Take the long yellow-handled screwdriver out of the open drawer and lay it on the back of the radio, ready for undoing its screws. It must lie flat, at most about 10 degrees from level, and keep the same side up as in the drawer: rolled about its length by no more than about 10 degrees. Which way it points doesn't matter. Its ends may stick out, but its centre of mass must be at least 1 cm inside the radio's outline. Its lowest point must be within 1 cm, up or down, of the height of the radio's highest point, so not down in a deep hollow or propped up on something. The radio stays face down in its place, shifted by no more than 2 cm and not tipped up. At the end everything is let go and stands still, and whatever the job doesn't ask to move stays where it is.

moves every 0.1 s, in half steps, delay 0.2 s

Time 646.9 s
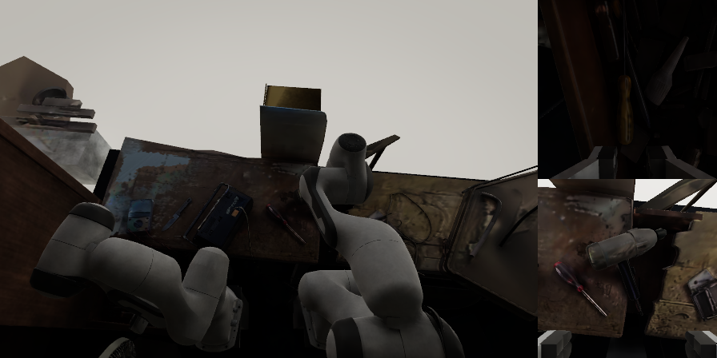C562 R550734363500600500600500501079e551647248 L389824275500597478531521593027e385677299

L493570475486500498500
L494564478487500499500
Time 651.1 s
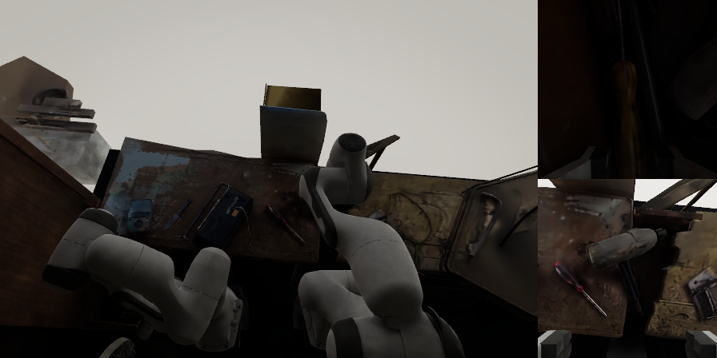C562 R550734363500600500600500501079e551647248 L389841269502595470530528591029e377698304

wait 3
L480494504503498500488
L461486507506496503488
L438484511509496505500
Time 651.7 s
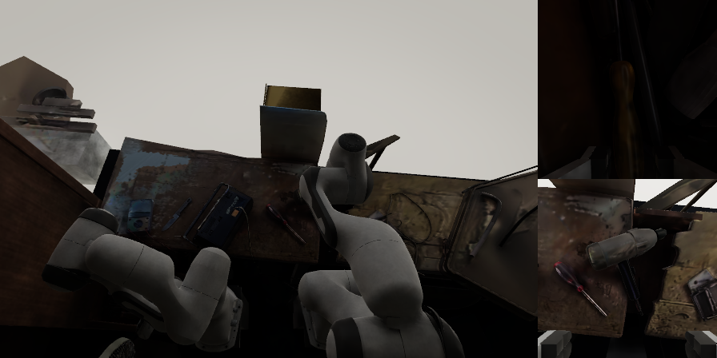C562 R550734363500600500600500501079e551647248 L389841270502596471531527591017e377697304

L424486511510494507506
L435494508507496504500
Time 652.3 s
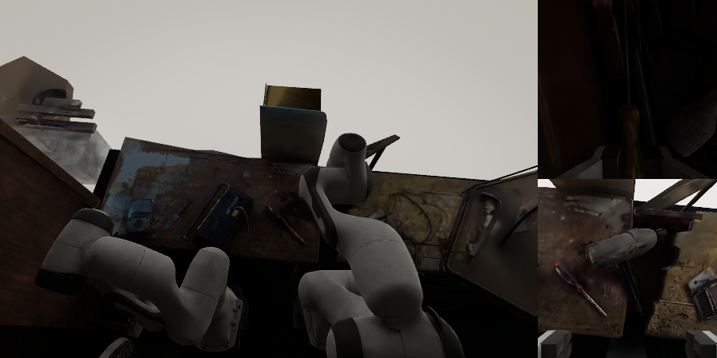C562 R550734363500600500600500501079e551647248 L378837273500597476527523594016e378690300

L463516499
L467516497
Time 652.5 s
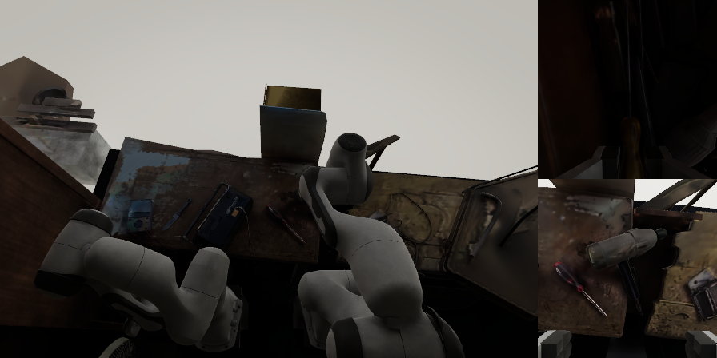C562 R550734363500600500600500501079e551647248 L376838273500597477526522594016e378689300

L472518495501498501500
L470520494
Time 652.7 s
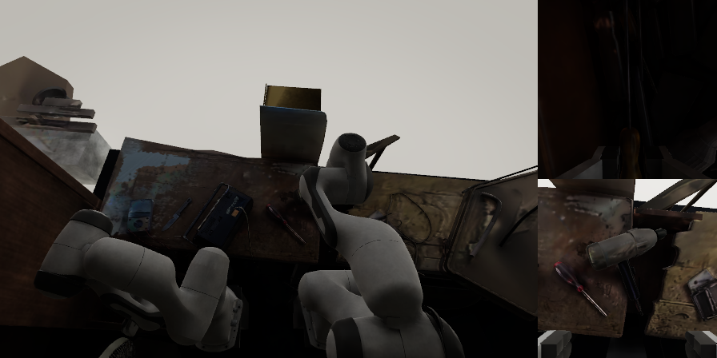C562 R550734363500600500600500501079e551647248 L375838274500597478526522594016e378689299

L470520494503498503500
L470522494
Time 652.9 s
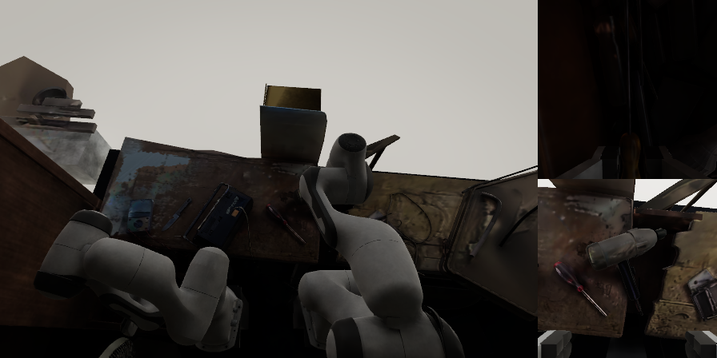C562 R550734363500600500600500501079e551647248 L373838274500598478525521594016e378689299

L476522494e490520499
L481520496
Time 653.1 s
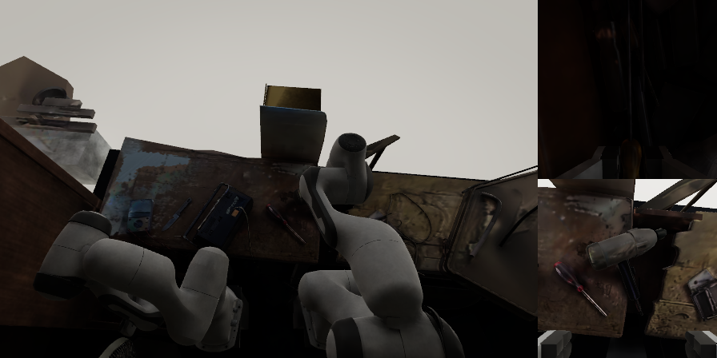C562 R550734363500600500600500501079e551647248 L372839274499598479525520595016e378689298

L486520495
L490518493
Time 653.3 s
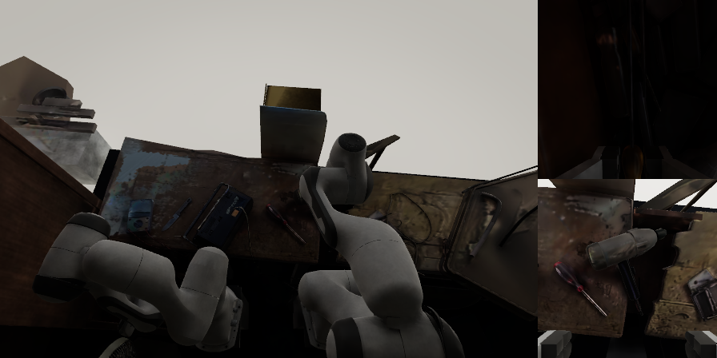C562 R550734363500600500600500501079e551647248 L371839274499598480526519595016e378689297

L490518493
L490518493
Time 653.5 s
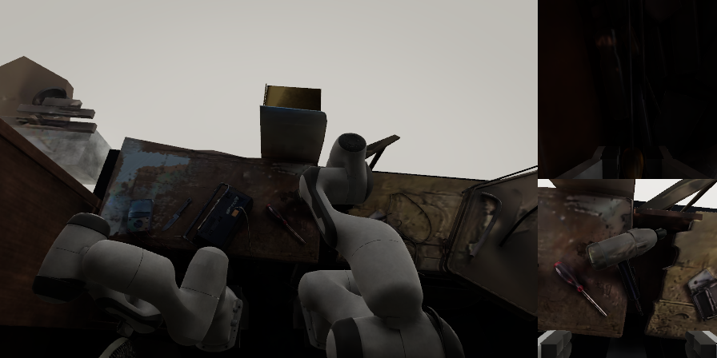C562 R550734363500600500600500501078e551647248 L371839274499598481526519595016e378689297

L491518495
L494518497
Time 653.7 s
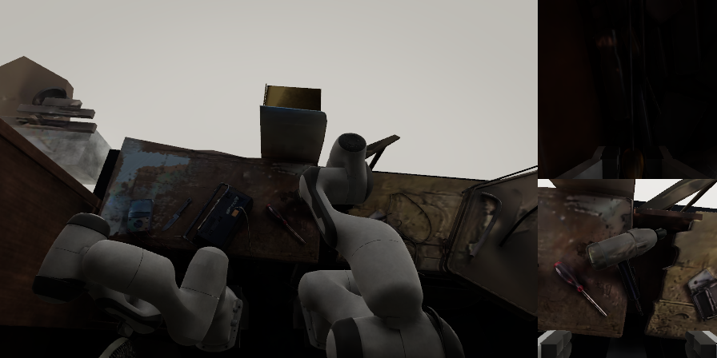C562 R550734363500600500600500501078e551647248 L370839274499598481526519595016e378689297

L499516499
L503514500
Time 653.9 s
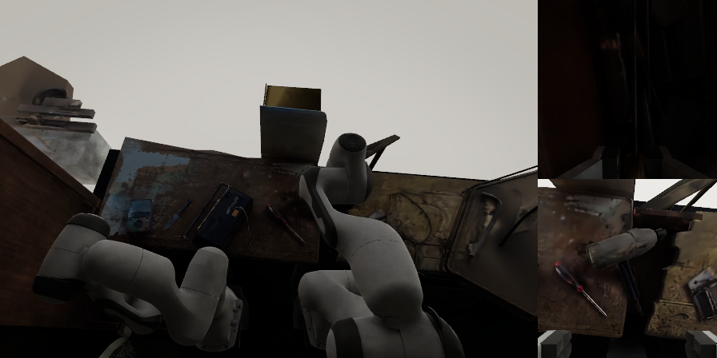C562 R550734363500600500600500501078e551647248 L369840273499598480524519595016e378690297

L503508500
hold
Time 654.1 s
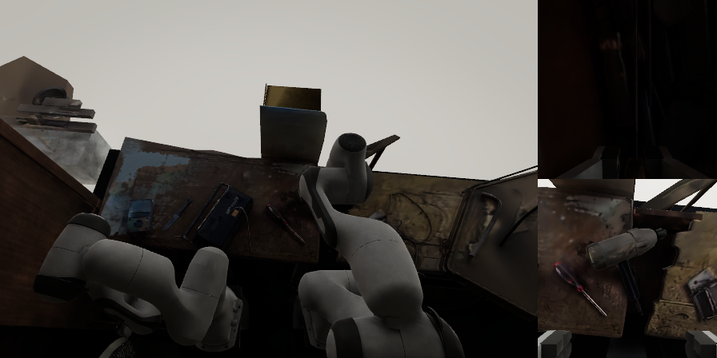C562 R550734363500600500600500501078e551647248 L369841273499598480524520595016e377691298

hold
L496494499
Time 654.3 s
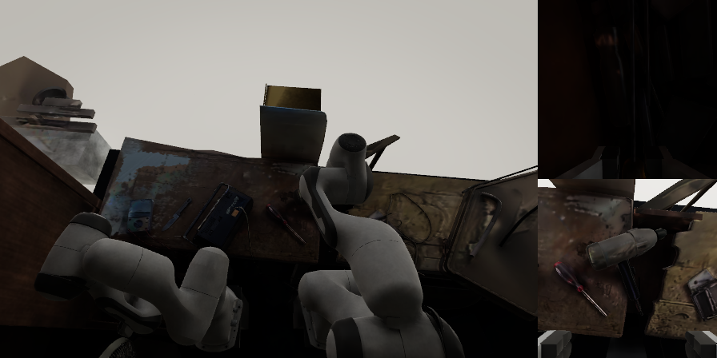C562 R550734363500600500600500501078e551647248 L370842273499598479525520595016e377692299

L497494500
L497494500
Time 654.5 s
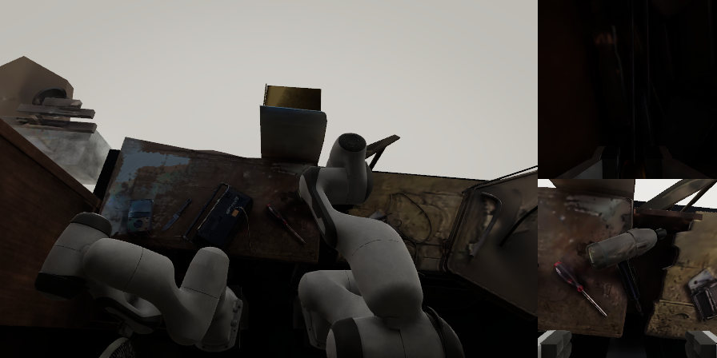C562 R550734363500600500600500501078e551647248 L370842273499598479525520595016e377692299

L500494500
L500496500
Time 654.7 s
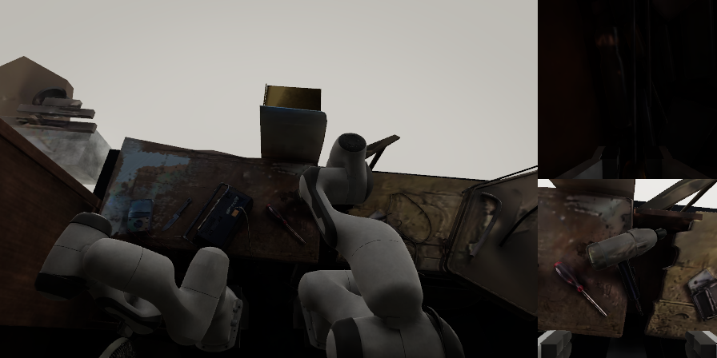C562 R550734363500600500600500501078e551647248 L369842273499598479525521595016e377692299

L501496501
L503496500
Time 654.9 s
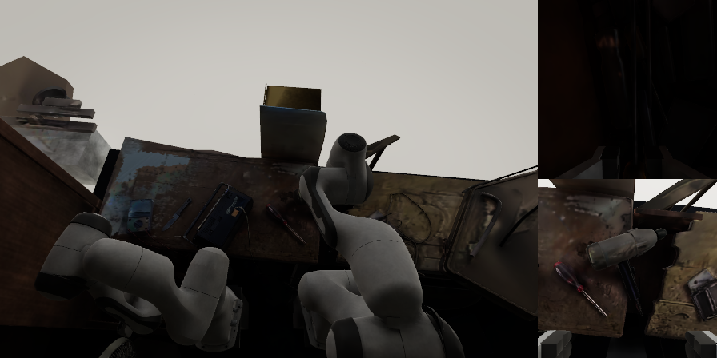C562 R550734363500600500600500501078e551647248 L369842273498598479525521595016e377692299

L503496500
L503496500
L503496500
L503496500
L503496500
L503496500
L501502499
L501508499
L501510499
L501516499
L501520499
L500524497
L500528497
L499528499
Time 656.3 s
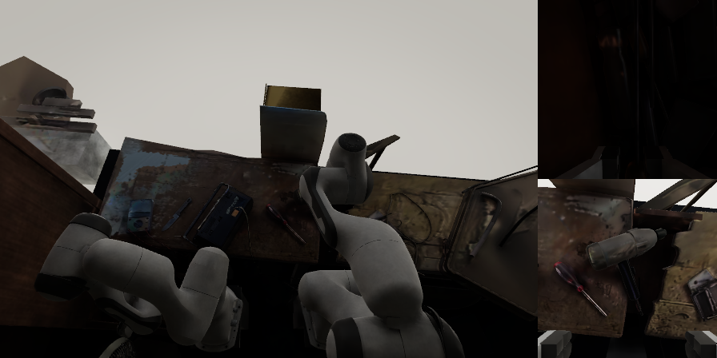C562 R550734363500600500600500501078e551647248 L369842273499598479524521595016e377692298

L497530500
L496528502
